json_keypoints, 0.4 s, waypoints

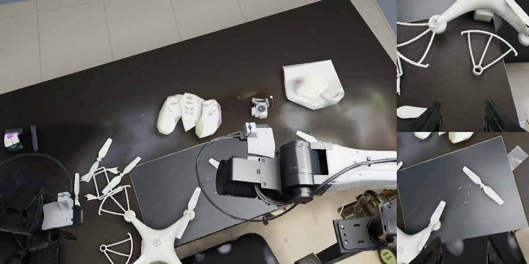R 105 -95 238, 44 21 -88, 5 -98 -21, 37. L 47 287 124, -2 -54 -84, -99 -7 7, 37. Camera -162 13 1010, 43 -3 -90, -8 -100 -1
{"right": {"points": [53.0, -119.4, 342.8, 104.1, -66.8, 243.6, 106.8, -122.8, 231.9]}, "left": {"points": [49.1, 351.9, 224.9, 18.3, 284.8, 126.1, 74.8, 289.0, 122.0]}}

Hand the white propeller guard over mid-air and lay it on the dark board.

{"right": {"points": [71.6, -92.5, 281.0, 126.0, -37.3, 185.2, 128.0, -91.3, 171.5]}, "left": {"points": [42.2, 336.8, 164.6, -6.8, 274.9, 70.1, 47.7, 262.4, 66.6]}}
